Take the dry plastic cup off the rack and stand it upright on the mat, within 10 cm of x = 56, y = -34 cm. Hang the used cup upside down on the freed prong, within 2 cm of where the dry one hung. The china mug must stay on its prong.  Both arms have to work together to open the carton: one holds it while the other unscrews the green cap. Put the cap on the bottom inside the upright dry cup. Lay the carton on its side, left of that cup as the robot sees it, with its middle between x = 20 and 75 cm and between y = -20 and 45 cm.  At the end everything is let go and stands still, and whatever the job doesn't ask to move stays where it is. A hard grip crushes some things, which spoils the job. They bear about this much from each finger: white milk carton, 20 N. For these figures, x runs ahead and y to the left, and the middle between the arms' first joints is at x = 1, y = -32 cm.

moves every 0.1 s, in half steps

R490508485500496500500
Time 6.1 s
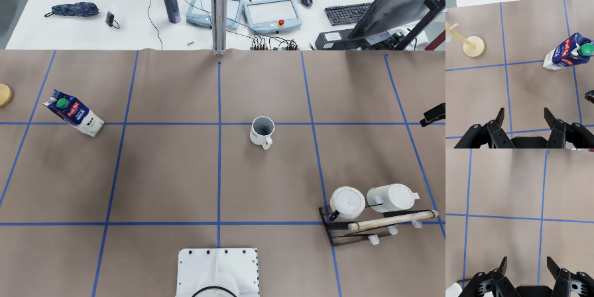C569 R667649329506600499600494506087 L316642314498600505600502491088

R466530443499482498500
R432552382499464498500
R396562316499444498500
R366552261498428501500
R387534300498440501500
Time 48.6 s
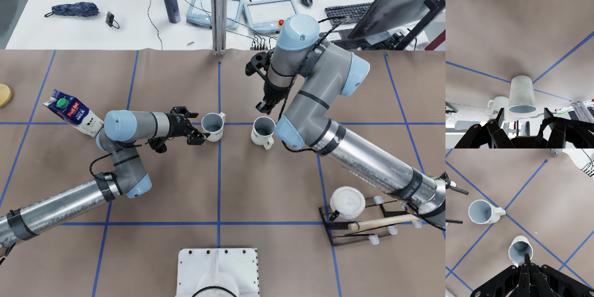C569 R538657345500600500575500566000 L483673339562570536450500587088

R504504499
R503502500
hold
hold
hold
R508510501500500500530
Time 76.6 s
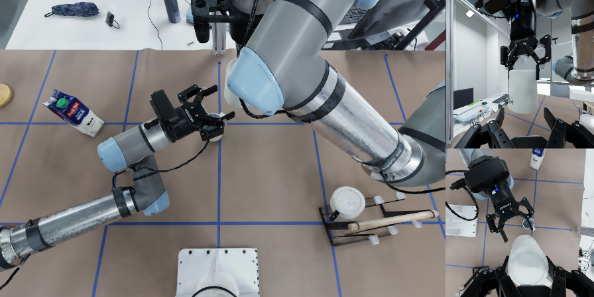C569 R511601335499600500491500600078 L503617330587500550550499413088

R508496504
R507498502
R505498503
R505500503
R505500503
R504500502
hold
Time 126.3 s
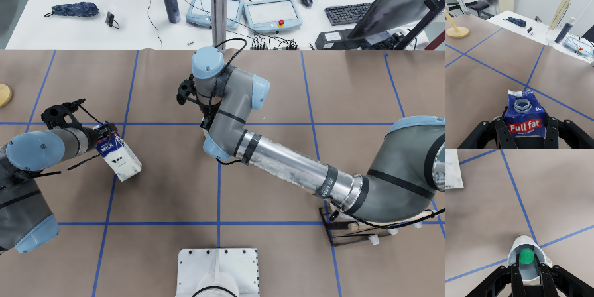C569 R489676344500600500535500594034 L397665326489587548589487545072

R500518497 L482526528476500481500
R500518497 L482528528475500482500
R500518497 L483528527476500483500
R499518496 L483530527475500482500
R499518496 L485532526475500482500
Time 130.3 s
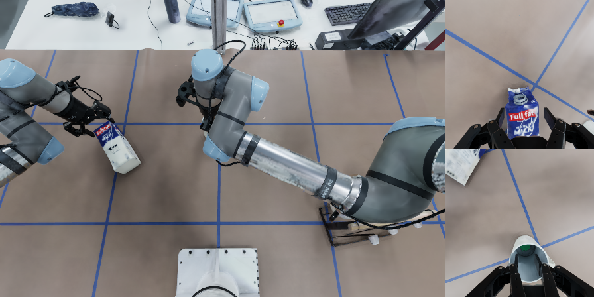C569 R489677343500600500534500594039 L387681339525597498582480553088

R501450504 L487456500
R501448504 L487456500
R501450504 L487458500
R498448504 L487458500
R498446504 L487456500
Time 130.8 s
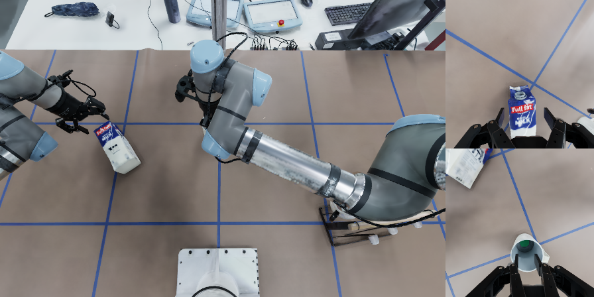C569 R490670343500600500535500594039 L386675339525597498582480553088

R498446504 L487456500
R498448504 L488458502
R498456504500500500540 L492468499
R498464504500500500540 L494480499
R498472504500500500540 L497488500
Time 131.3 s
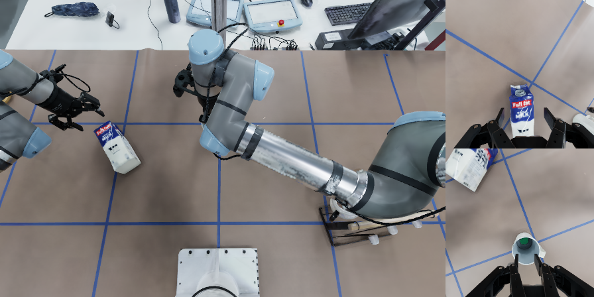C569 R490664343501600500535500594043 L384670339525597498582480553088

R498476504500500500540 L497494500
R498480504501500502540
R498480504501500502524
R498482504501500502509
R498484504500500500508
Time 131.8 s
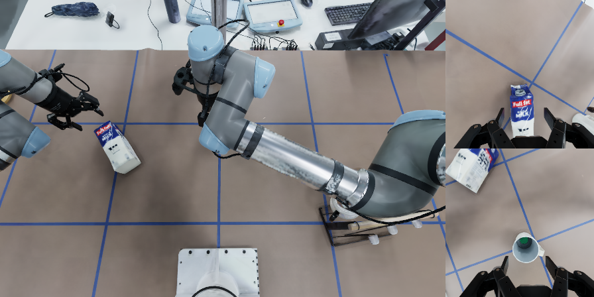C569 R490662343500600500535500594085 L384669339525597498582480553088

R498486504500500500505
R498486504
R497484503
R498484504
R498484504
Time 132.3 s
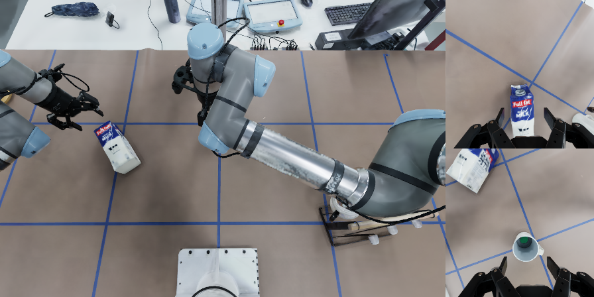C569 R490661343501600500535500594087 L384669339525597498582480553088

R498484504
R498484504
R498486504
R498488504
R497490503
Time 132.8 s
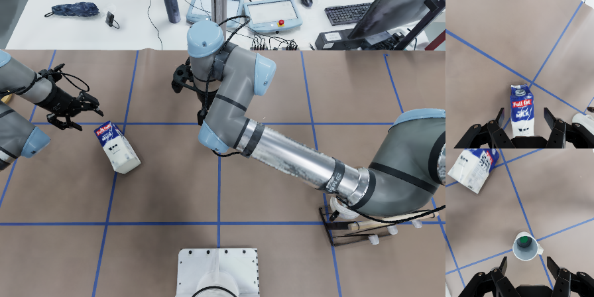C569 R490659343501600500535500594087 L384669339525597498582480553088

R497492503
R497492503
R497494503
R500496503
hold
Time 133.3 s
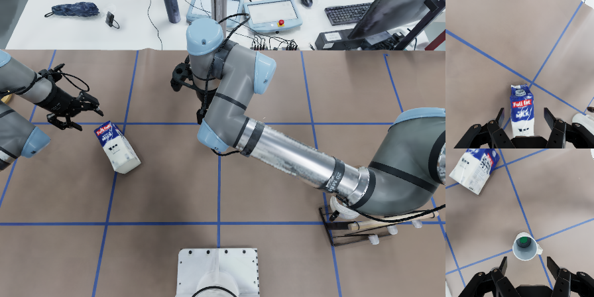C569 R489658343500600500534500594087 L384669339525597498582480553088

hold
hold
hold
hold
hold
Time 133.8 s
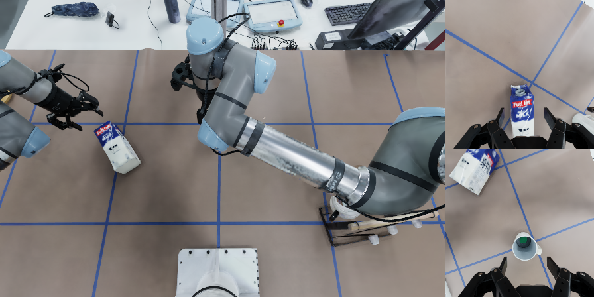C569 R489658343500600500534500594087 L384669339525597498582480553088

hold
hold
hold
hold
hold
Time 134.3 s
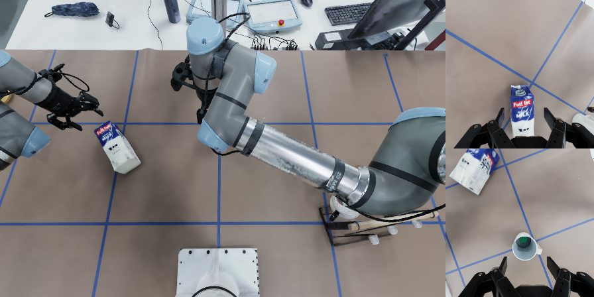C569 R489658343500600500534500594087 L384669339525597498582480553088

hold
hold
hold
hold
hold
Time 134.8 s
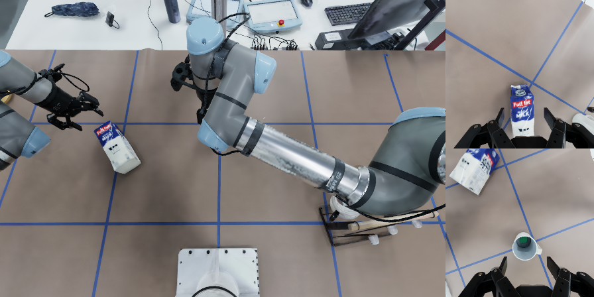C569 R489658343500600500534500594087 L384669339525597498582480553088

done
